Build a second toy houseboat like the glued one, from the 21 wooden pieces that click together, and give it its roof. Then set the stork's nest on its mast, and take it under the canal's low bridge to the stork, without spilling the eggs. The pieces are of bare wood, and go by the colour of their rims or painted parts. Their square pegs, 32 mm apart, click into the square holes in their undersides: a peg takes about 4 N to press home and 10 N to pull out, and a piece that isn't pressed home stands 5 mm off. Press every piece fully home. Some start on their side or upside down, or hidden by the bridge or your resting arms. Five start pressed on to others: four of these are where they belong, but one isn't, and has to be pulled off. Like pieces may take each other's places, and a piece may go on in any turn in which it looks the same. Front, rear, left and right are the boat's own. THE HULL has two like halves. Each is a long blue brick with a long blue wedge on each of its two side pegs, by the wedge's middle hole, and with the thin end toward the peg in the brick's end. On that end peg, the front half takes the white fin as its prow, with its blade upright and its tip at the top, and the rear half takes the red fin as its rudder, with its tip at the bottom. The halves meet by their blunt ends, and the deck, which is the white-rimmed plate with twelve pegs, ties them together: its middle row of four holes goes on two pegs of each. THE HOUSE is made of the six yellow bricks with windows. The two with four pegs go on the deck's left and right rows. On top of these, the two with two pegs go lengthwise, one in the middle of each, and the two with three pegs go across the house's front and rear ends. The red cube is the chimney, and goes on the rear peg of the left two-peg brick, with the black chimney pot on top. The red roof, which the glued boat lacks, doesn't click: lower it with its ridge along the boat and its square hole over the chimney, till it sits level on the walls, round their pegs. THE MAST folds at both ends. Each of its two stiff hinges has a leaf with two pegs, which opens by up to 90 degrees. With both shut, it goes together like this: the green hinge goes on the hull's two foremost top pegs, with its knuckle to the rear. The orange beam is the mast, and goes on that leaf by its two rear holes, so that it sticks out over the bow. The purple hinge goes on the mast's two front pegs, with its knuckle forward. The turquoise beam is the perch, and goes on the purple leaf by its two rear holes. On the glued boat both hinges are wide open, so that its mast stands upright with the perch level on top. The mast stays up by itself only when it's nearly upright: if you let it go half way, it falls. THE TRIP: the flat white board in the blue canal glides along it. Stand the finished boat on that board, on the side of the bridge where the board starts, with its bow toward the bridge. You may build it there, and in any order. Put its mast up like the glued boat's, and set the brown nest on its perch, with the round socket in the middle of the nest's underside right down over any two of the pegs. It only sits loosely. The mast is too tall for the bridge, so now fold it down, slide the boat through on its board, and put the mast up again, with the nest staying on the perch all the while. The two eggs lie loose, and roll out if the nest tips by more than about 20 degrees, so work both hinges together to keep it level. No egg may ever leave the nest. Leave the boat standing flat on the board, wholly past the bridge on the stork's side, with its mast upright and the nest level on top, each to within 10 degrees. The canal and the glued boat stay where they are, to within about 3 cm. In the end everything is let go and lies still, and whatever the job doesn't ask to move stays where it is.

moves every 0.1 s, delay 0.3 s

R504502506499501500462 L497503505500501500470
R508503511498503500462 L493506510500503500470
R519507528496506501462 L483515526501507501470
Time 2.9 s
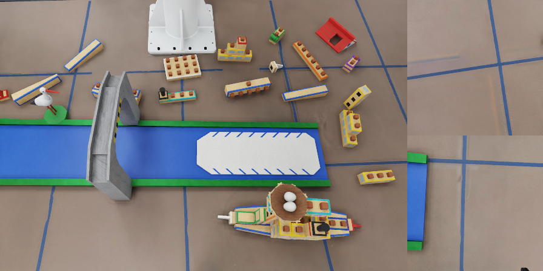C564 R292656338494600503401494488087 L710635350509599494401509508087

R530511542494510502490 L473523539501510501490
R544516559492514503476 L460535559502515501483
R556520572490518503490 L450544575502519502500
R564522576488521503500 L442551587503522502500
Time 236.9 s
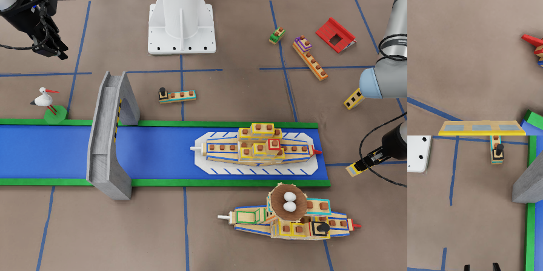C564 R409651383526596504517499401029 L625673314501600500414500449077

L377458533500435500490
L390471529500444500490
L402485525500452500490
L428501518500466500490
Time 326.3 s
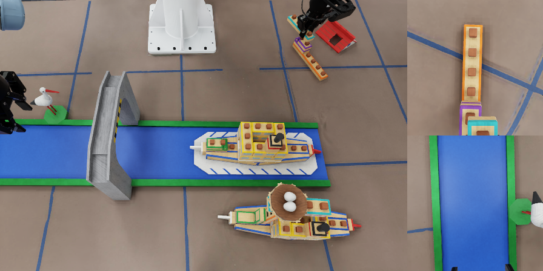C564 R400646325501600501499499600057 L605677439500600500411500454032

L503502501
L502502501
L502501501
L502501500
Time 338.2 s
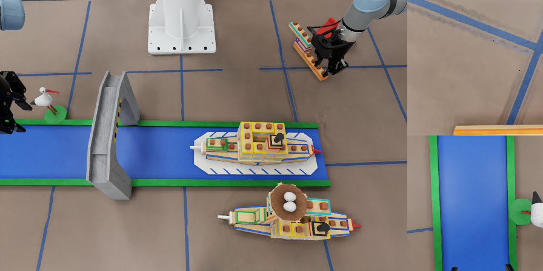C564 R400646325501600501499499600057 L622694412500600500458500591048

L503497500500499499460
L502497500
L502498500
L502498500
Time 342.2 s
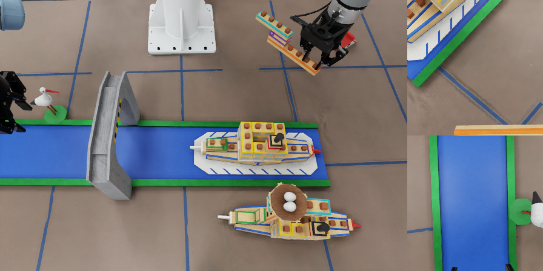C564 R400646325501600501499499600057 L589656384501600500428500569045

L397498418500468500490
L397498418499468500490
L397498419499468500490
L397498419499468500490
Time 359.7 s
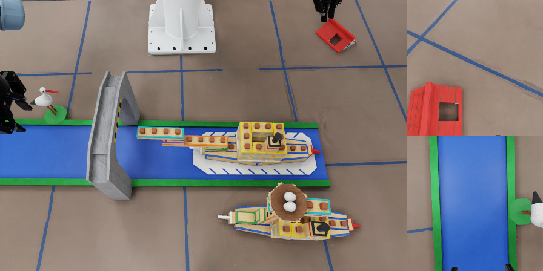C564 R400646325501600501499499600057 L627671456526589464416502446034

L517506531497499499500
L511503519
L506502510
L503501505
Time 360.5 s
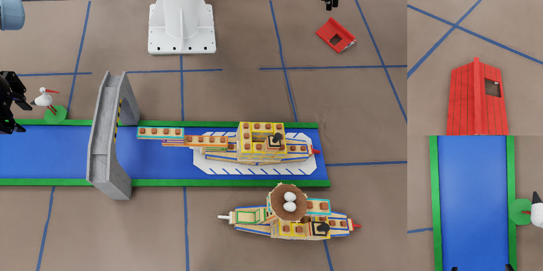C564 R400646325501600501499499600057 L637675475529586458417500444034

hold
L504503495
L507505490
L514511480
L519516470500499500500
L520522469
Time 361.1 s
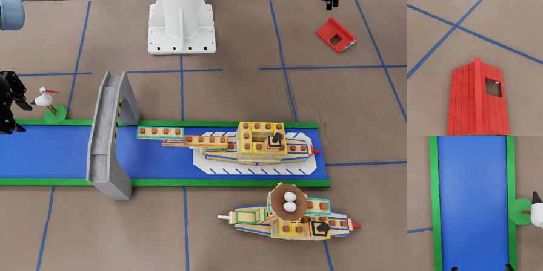C564 R400646325501600501499499600057 L637675475529586459417500444034

L519526470
L515525477
L511522482
L507515488
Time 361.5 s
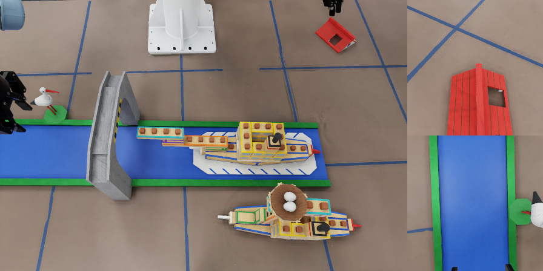C564 R400646325501600501499499600057 L642680469529586459418501443034

L503509493
L501505496
L500502498
hold
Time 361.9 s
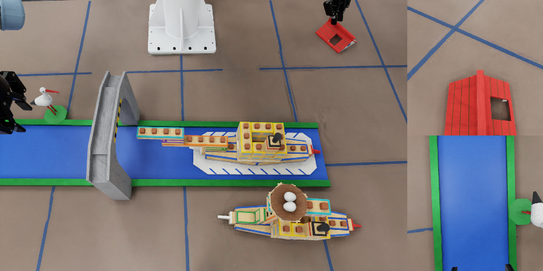C564 R400646325501600501499499600057 L645684465529586459418501443034

hold
hold
L500501499500500500466
L500501499500500500466
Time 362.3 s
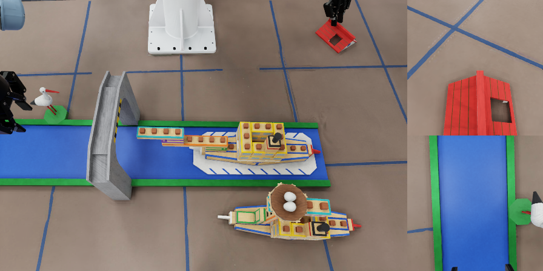C564 R400646325501600501499499600057 L645685465529586459418501443034

L500501499500500500466
hold
L500500500500500500479
L500500500500500500489
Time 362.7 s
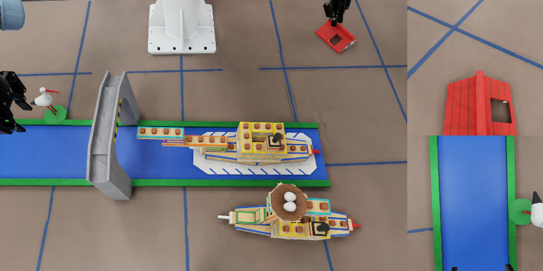C564 R400646325501600501499499600057 L645685465529586459418501443027

L500500500500500500490
L500500500500500500490
L500495500
L500491500
L499480500
L500470500
L500469500
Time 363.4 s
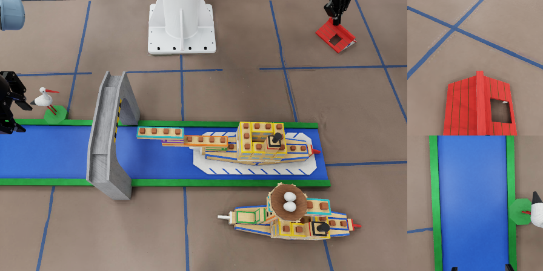C564 R400646325501600501499499600057 L645685465529586459418501443010

L500471499
L500479499
L500486499
L500492499
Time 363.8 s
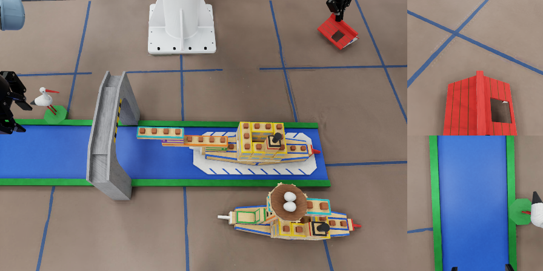C564 R400646325501600501499499600057 L645678465529586459418501443010

L500496500
L500497500
hold
hold
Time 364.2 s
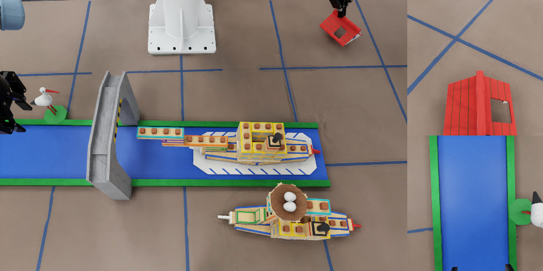C564 R400646325501600501499499600057 L645676465529586459418501443010

hold
hold
hold
hold
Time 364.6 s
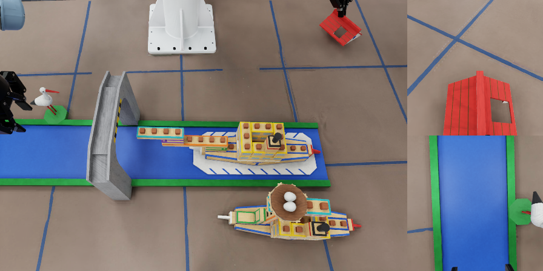C564 R400646325501600501499499600057 L645675465529586459418501443010

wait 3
L496499495500499500490
L492497489500498500490
L481492475500495501490
L471487462500492501490
L463483451499490501490
L458480444499488500490
L455478439499488500490
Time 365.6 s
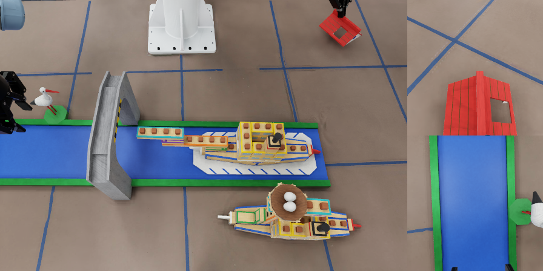C564 R400646325501600501499499600057 L643674462530586460419501441010

L453477437500488501490
L451476435500487501490
L450476433500487501490
L447475430500486501490
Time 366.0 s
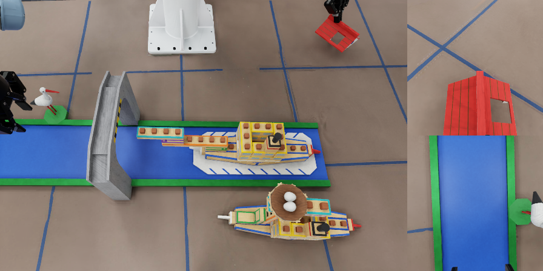C564 R400646325501600501499499600057 L634670450534586462425501434010

L444473426499486501490
L443472423499486501490
L441471421499485501490
L441470421500485501490
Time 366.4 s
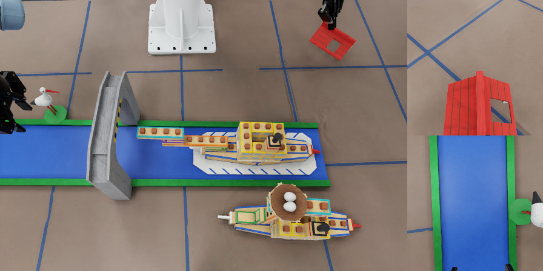C564 R400646325501600501499499600057 L623664434538586466433501426010

L442470421500485501490
L441469420500485501490
L441469419500485501490
L438467415499484501490
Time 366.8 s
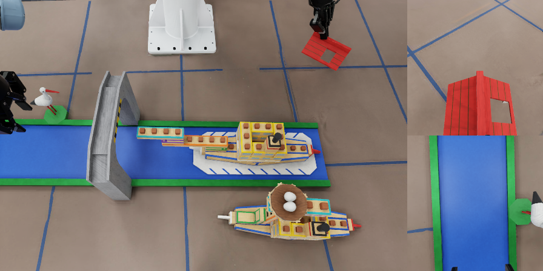C564 R400646325501600501499499600057 L610658416542586471442501418010

L436466412499483500490
L431463407499482500490
L428461403500481500490
L425459399500480500490
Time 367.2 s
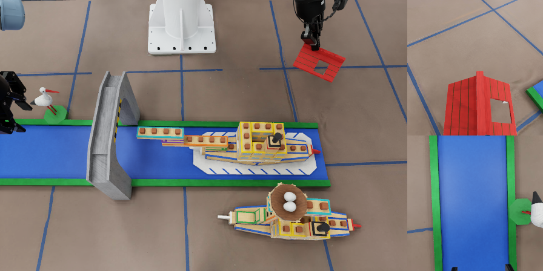C564 R400646325501600501499499600057 L596652397545586477453501412010

L423458396500479500490
L422457395500479500490
L421456394499479500490
L423457397499479500490
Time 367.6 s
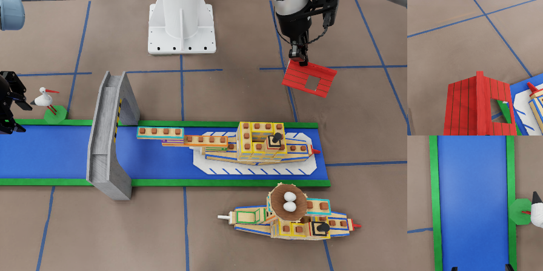C564 R400646325501600501499499600057 L577643372549586485470501405010

L425458400499480500490
L436470414499482500490
L446481427500485500490
L463499449500490500490
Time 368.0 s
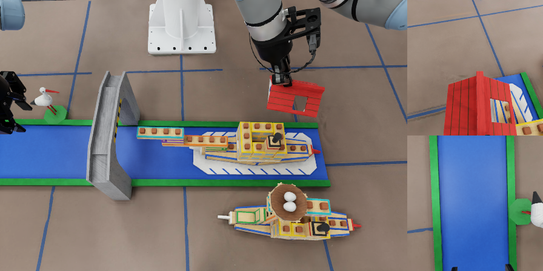C564 R400646325501600501499499600057 L561635350551586492485500401010

L477514467500494500490
L487524481500497500490
L494529490
L497527495
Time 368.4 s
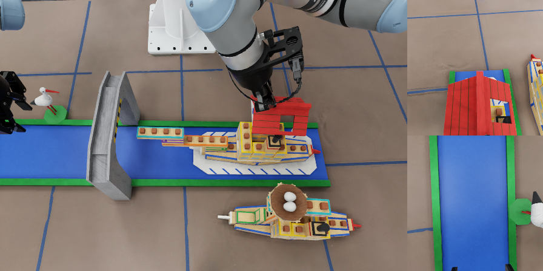C564 R400646325501600501499499600057 L548631332551586499497500400010

L498524498
L500517499
L500510499
L500505499
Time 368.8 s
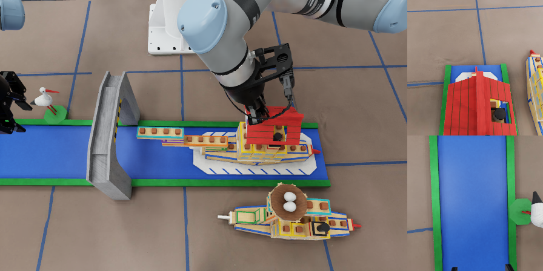C564 R400646325501600501499499600057 L546637328551586500499500400010

L500503499
hold
hold
hold
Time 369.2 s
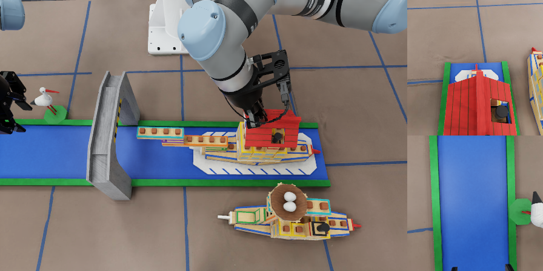C564 R400646325501600501499499600057 L546640328551586500499500400010

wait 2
L500503500
L499507500
L499511500
L499513500
L500515500
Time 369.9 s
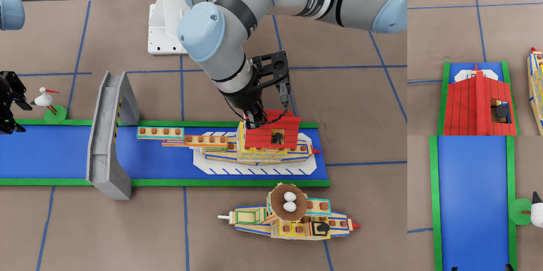C564 R400646325501600501499499600057 L546640328551586500499500400010

L500515500
L500516500
L500516500
L500516500
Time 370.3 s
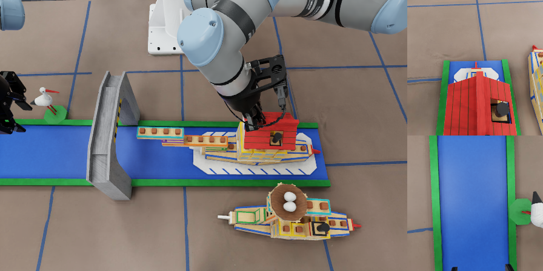C564 R400646325501600501499499600057 L546643328551586500499500400010

L500516500
L500516500
L500517500
L500516500
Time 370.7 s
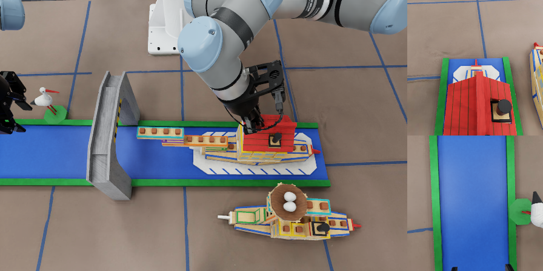C564 R400646325501600501499499600057 L546647328551586500499500400010

L500514500
L500511500
L500509500
L500506500
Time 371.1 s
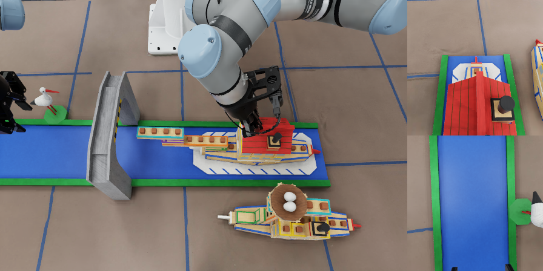C564 R400646325501600501499499600057 L546651328551586500499500400010

L500504500
L500502500
hold
hold
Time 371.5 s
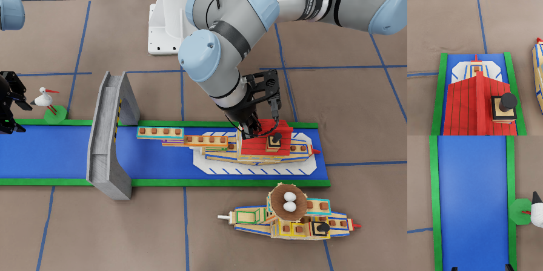C564 R400646325501600501499499600057 L546653328551586500499500400010

hold
L500500501500500500524
L500500501500500500524
L500500501500500500524
L500500501500500500524
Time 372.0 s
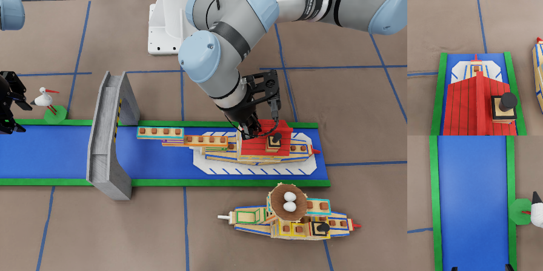C564 R400646325501600501499499600057 L546653328551586500499500400010

L500499500500500500515
hold
hold
hold
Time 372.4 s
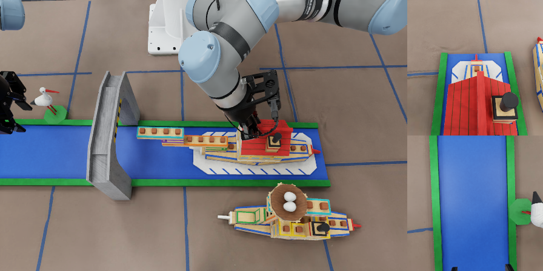C564 R400646325501600501499499600057 L546654328552586500499500400033

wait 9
L497494500
L493489500
L484475500500503500500
L475463500500506500500
L472469500500519500500
L472478499500530500500
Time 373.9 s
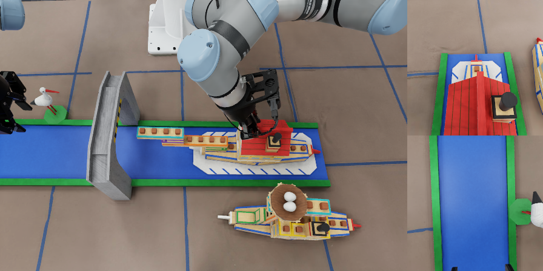C564 R400646325501600501499499600057 L545652328552586500499500400034

L473491499501544500500
L472501500501555500500
L474508500501562499500
L473511500501566499500
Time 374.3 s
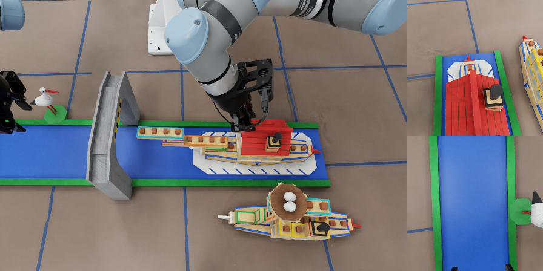C564 R400646325501600501499499600057 L539645328551586493486500401034

L473512501501568499500
L472513501501569500500
L472513502500569500500
L472513502500569500500
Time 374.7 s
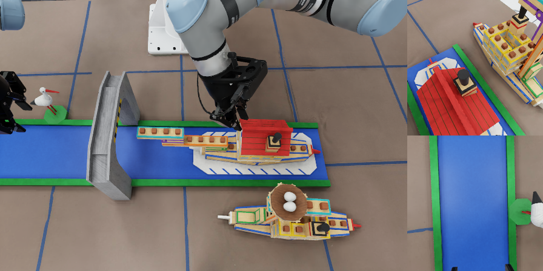C564 R400646325501600501499499600057 L533646327542586471441501419034

L472512502500570500500
L472512503500570500500
L472513504500570500500
L473512503500570500500
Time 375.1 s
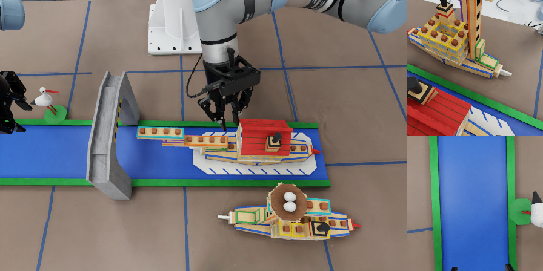C564 R400646325501600501499499600057 L526649326519587454407501464034

L474512503500570500500
L474513503500570500500
L475513503500570500500
L475513503500570500500
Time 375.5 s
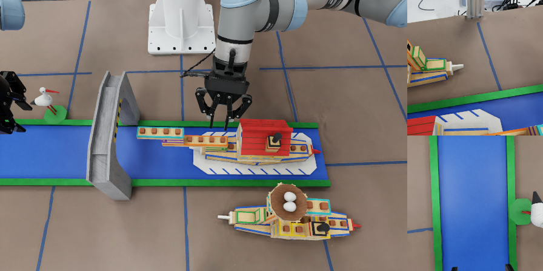C564 R400646325501600501499499600057 L518652327490587452402501522034

L476513504500570501500
L475512504500569501500
L478511504500563501500
L481510503500556501500
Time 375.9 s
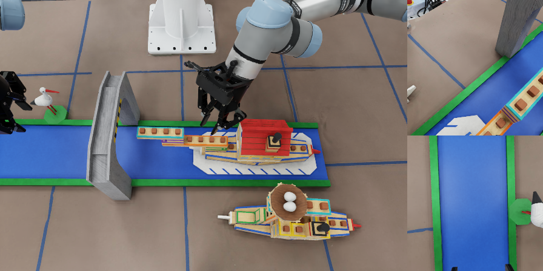C564 R400646325501600501499499600057 L512655327466588466430500572034

L485507503500544501500
L489505502500533501500
L493504501501521501500
L496503501501512500500
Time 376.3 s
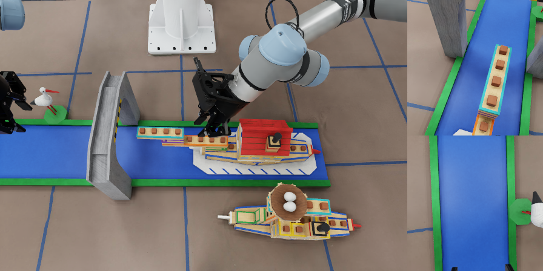C564 R400646325501600501499499600057 L506657328453587489477500597034

L499502500501506500500
L500502500500503500500
hold
hold
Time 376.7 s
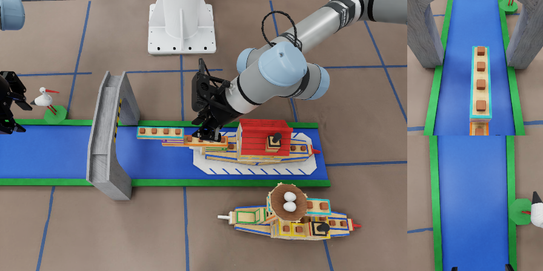C564 R400646325501600501499499600057 L504658328451587500498500600034

hold
hold
L494502500500500500523
L488503500500500500523
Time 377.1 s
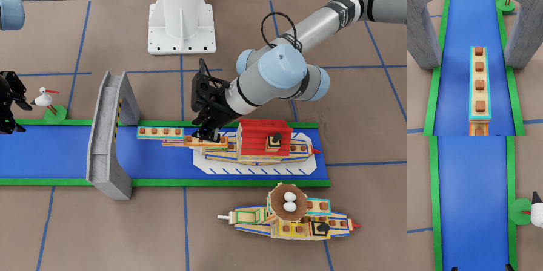C564 R400646325501600501499499600057 L504658328451587500500500600034

L475510500500500500523
L463516502500500500523
L463524502500500500511
L465529502
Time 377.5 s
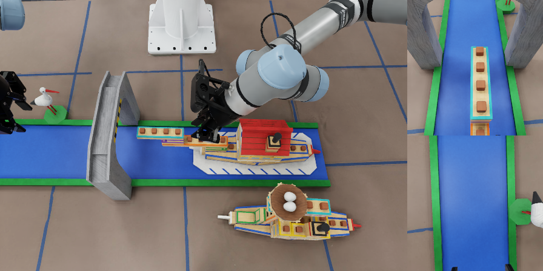C564 R400646325501600501499499600057 L503659328451587500500500600040

L473527502
L480524502
L487517502
L492511502
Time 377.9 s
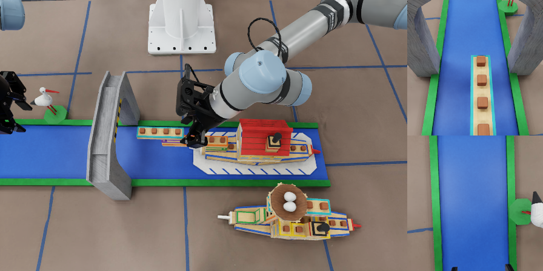C564 R400646325501600501499499600057 L495663328451587500500500600057

L495506502
L497503502
L498501501
hold
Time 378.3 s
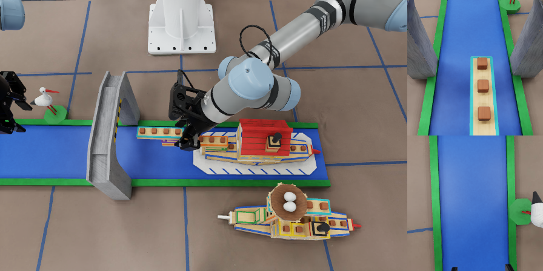C564 R400646325501600501499499600057 L491668328451587500500500600057

hold
hold
hold
L501499500500500500460
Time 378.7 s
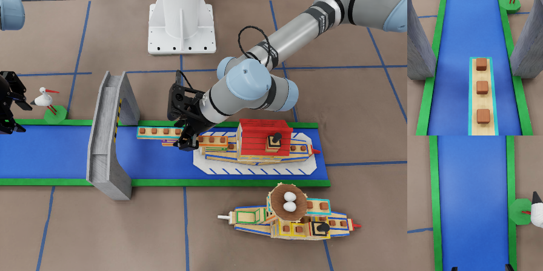C564 R400646325501600501499499600057 L491669328451587500500500600057

L501499500500500500460
L501499500500500500460
hold
L501500500500500500460
L501501500500500500468
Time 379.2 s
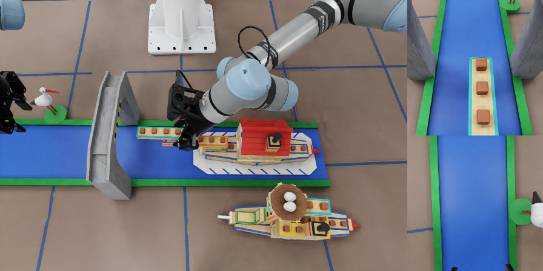C564 R400646325501600501499499600057 L491669328451587500500500600051

L501501499500500500468
L501501499500500500468
hold
hold
